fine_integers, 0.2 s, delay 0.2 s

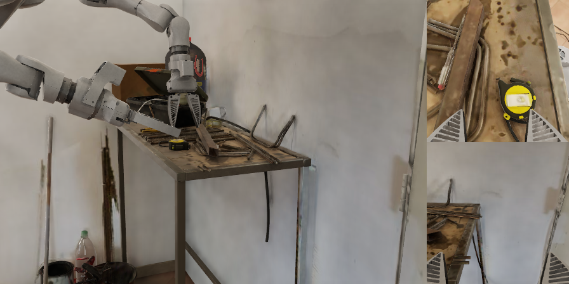R 331 -264 150, 92 0 -40, 1 -100 3, 119. L 516 124 79, -4 -32 -95, -100 8 1, 75. Camera 8 -1307 363, 38 90 -22, 92 -39 1
33092,-26426,14969,26098,350,17147,11876,51582,12361,7924,19526,-21158,3110,7535

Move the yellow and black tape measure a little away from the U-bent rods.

33092,-26426,14969,26098,350,17147,11876,49215,11847,7966,20458,-20854,2976,7696
